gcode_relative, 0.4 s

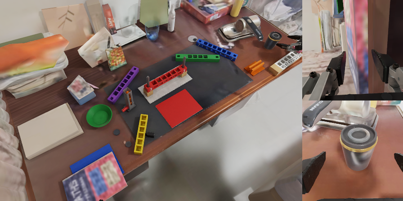R 659 -680 77, 89 16 -42, 18 -98 1, 100. L 350 450 22, 98 9 -18, -18 -3 -98, 39. Camera 231 308 814, 47 -22 -86, -44 -90 -1

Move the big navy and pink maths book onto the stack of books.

T1 G91 G1 X0.0 Y0.0 Z0.0 A0.0 B0.0 C0.0 S100.1
T2 G91 G1 X14.1 Y0.9 Z-3.0 A0.0 B0.0 C0.0 S38.0
